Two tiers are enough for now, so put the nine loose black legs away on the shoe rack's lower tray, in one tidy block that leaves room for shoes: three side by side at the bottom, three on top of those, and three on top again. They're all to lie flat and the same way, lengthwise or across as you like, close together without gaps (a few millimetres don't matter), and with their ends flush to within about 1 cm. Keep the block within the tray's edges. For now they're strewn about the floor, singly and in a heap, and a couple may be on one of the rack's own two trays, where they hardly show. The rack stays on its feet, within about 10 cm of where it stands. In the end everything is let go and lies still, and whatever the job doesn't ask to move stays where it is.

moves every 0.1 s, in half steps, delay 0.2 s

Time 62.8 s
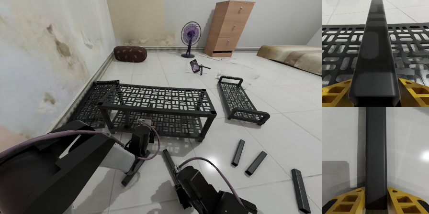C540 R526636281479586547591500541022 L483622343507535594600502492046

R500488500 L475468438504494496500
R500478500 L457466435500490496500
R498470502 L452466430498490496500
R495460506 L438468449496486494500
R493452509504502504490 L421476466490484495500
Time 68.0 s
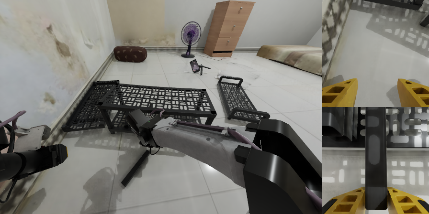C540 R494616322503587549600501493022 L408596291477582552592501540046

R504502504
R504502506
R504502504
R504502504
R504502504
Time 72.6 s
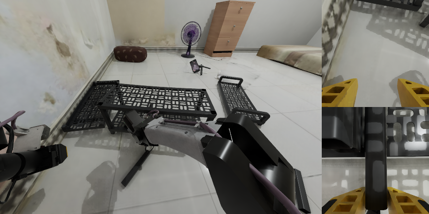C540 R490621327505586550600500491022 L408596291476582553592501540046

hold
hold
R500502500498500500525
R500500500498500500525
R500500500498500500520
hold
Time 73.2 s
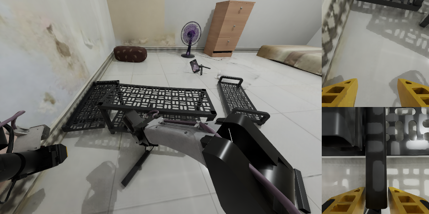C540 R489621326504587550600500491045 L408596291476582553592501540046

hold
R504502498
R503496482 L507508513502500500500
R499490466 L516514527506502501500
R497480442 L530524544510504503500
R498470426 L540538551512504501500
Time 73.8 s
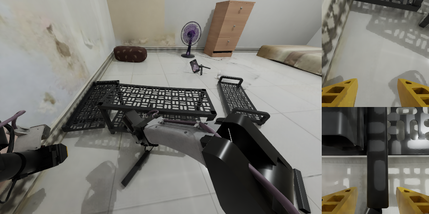C540 R489622325504587549600500492045 L409595293477580555593501538046

R516454422 L546542552512504501500
R532442429506504503500 L548544552512502501500
R540444445506506503500 L544542543510498499500
R562452469506504501500 L543546541508498499500
R581460487 L546548542510498499500
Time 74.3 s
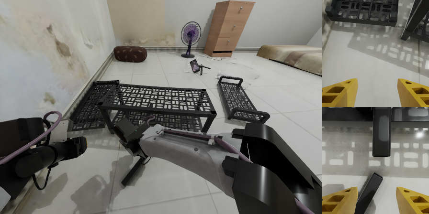C540 R488616311503588547600500494045 L420600306479571567596501529046

R600464496504498496500 L550550546510498501500
R578472500 L532542523504494500500
R578476498502492496500 L530542522504494500500
R584482493500490496500 L537538529510496501500
R600480496500490496500 L551546536512500503500
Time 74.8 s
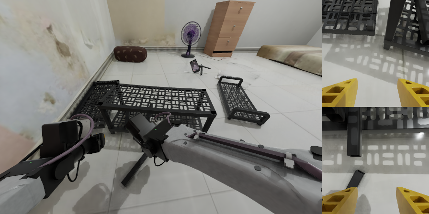C540 R500609310502587550600502493045 L429605316481563575597500525046

R570480496502492498500 L532544517
R567482490502490498500 L531542511502496502500
R575484488502488498500 L540534517508496503500
R593480488502490498500 L556540521512500505500
R567482488502490498500 L533540507504496504500
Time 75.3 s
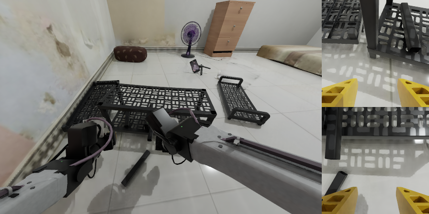C540 R515605311501587550600502495045 L440609324484553583598499520046

R565486485502488496500 L524540502502494504500
R574494478500486496500 L531530507506494503500
R588492477502488496500 L543534512508498503500
R588486475504488496500 L534540519506496503500
R582490471501486494500 L520540526504494504500
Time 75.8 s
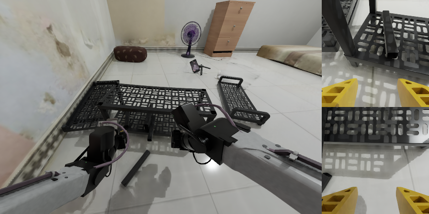C540 R530600312499585553600503496045 L451612329486545588599499516046

R568498472500486494500 L510536525500494502500
R556500473502486496500 L504522530
R546504474500486496500 L501504538506496500500
R542506472500488496500 L499496540508496499500
R534506475500488498500 L497502532
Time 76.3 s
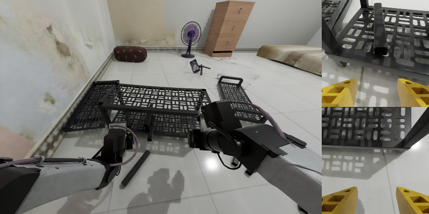C540 R544595310499583556600502498045 L454619333485544589599501517046

R520510476498490498500 L498502522
R516510479498490498500 L496500520
R514512479498492498500 L494496521
R520510478 L494498523
R520510476 L494498523
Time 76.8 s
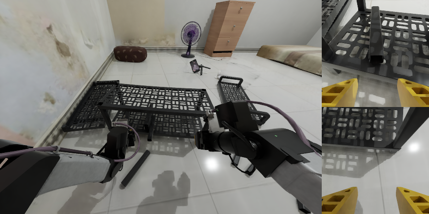C540 R549594309499582557600501501045 L455620336485543589599501517046

R520512476500494498500 L494500521
R518512478 L494500521
R510512479 L496500518
R504512482 L497500516
R503514482 L499498512
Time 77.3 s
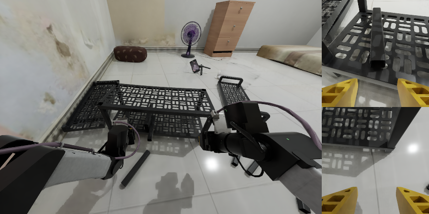C540 R552593308499581558600500502045 L454620338484543589598501518046

R503514484 L499498512
R505514484 L499496512
R505514484 L499498512
R505514484 L499496512
R503514484 L499498512
R505514484 L499496512
R503510486 L499498512
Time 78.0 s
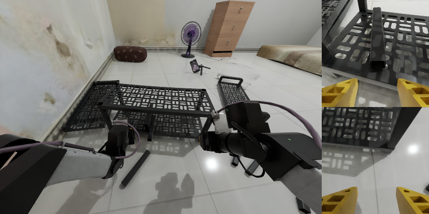C540 R552594308498582558600500503045 L454620338484543589598501518046

R503510488 L499496512
R501510488 L499496512
R501510488 L499496512
R503510488 L499496512
R501510488 L499496512
R501510488 L499498510
R501510488 L499502506
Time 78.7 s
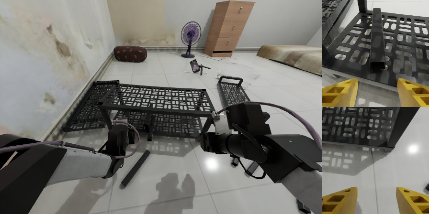C540 R552594308498582558600500504045 L454619339484542589598500518046

R501510488
R501508488
R501506492
R502504496
R502504498
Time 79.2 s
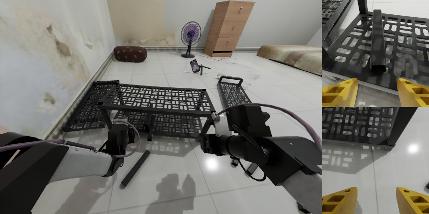C540 R552595306498582558600500504045 L454620340483542589598501518046

R502504498
R502504498
R502504498
R502504498 L499500510
L498502520
L498502528
L498504526500498502500
L499504518
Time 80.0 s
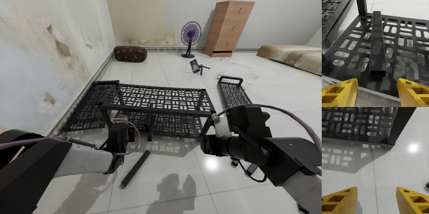C540 R553595306498582557600500504045 L453620343483542589598500518046

L497506514
L495504512
L495504514
L495504514
L497504512
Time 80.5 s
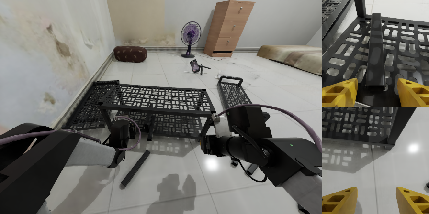C540 R553595306498582557600500504045 L453621347483542589598501519046

L497504510
L499502508
L500502504
hold
hold
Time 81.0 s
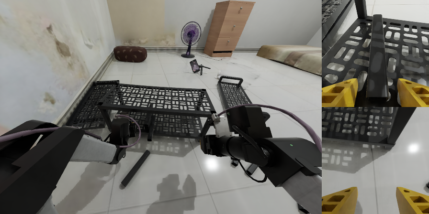C540 R553595306498582557600500504045 L452621349482541589598501519046

hold
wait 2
L500502500498500500460
L500502500498500500460
L500502500498500500478
L500504498498500500480
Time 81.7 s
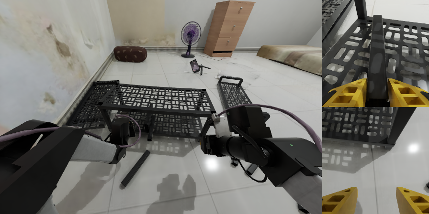C540 R553595306498582557600500504045 L453621350482541589598501519022

L500502498498500500480
L500502498498500500480
R516502497502504500500 L501496482
R533506491502506500500 L501490466
R553512486504510500500 L509488437500496502490
R565516481504510500500 L515488414502492504490
R568520476504510500500 L519490410504488506490
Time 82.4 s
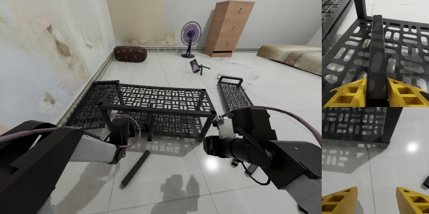C540 R558596305501581558600500498045 L452621347482542589598501519022

R568520476504508498500 L515490414506482503490
R558518479504504498500 L504490425508480503490
R558518477506504498500 L500486424512478503490
R560518475506504498500 L498484422512476505490
R562520471506504500500 L497484416514476505490
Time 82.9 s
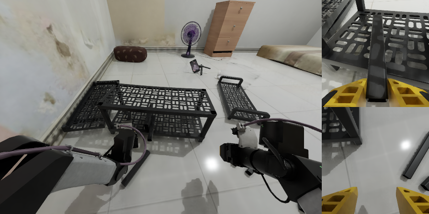C540 R575601299510579560599499485045 L459620332479540589598505521022

R537512483 L489482439512478503490
R535514483506498500500 L486478433514478503490
R544514478508502497500 L492472422518478503490
R559522467506508498500 L498472404520478504490
R535514481 L486478429516478503490
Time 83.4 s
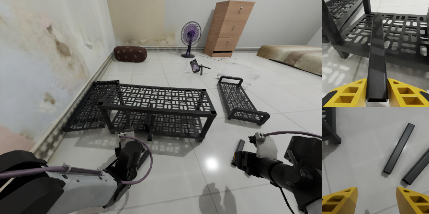C540 R588604293517577562597499475045 L463617321473533590596507527022

R534516479506500500500 L494466452512486501490
R542522474506502500500 L511452467508496499490
R557530463506508500500 L536438471508506495490
R532522477 L529444484511502491490
R530520475506500501500 L529446486511506489490
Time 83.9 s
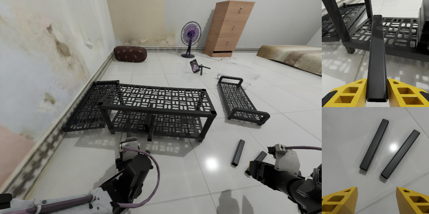C540 R601607285526573563593496465045 L468613311472529591596511526022

R538520469508502499500 L528452480505514492490
R551526458510508499500 L538446475503520490490
R530520475506502501500 L533454485503516490490
R528516474508500501500 L530468471503520490490
R537512465510502501500 L524482454501526492490
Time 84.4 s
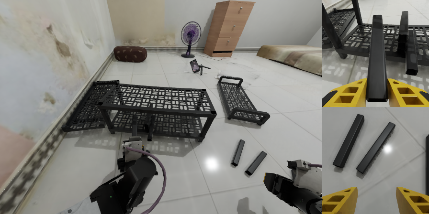C540 R611611277534571562590496456045 L475604308482529594598506516022

R548514452512506501500 L523486438503530490490
R530508471510500499500 L510504451500522496490
R532500473512500495500 L520512480494518500490
R541498462513502493500 L535514505488518505490
R550504450514506495500 L549508514486520505490
